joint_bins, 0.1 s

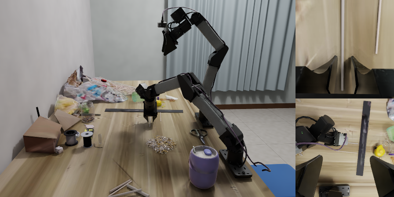R joints -10 77 126 -87 -6 -10, 249 -271 425, 78 -5 -62, 0 -100 7, 87. L joints -49 143 119 -35 29 38, 328 -238 20, -7 -65 -76, -100 9 2, 25. Camera 424 1114 597, -6 -95 -31, -100 6 0

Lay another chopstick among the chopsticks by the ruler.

128 128 128 128 128 128 255 128 127 136 119 128 128 77
